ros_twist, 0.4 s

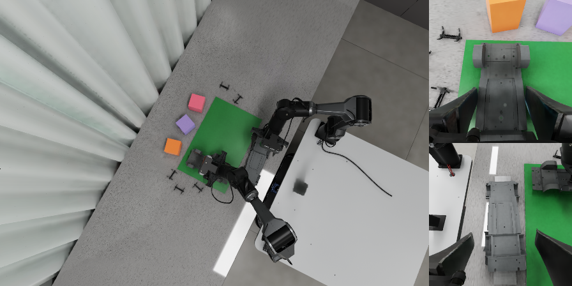R 247 -48 91, -2 61 -79, 100 6 2, 88. L 426 110 35, 59 0 -80, 0 -100 0, 67. Camera 364 188 1327, 6 -14 -99, -89 -45 1

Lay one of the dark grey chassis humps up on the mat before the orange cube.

right_twist: {linear: {x: 0.002, y: -0.002, z: 0.001}, angular: {x: 0.00, y: 0.00, z: 0.00}}
right_gripper: {position: 0.088}
left_twist: {linear: {x: -0.001, y: -0.003, z: -0.003}, angular: {x: -0.01, y: 0.01, z: 0.00}}
left_gripper: {position: 0.056}
